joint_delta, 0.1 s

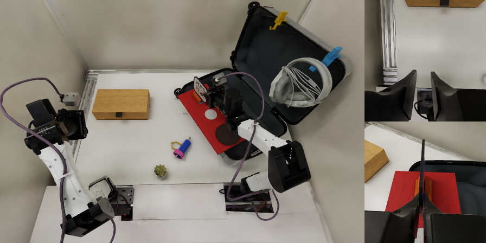R joints 20 80 47 22 -9 -1, 407 -128 223, 86 48 -19, 48 -88 0, 3. L joints 30 55 76 -73 18 22, 191 369 278, 67 3 -74, 3 -100 -1, 23. Camera -180 5 950, 52 -2 -86, -2 -100 2

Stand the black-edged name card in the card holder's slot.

R497505481541492500497 L500500500500500500501
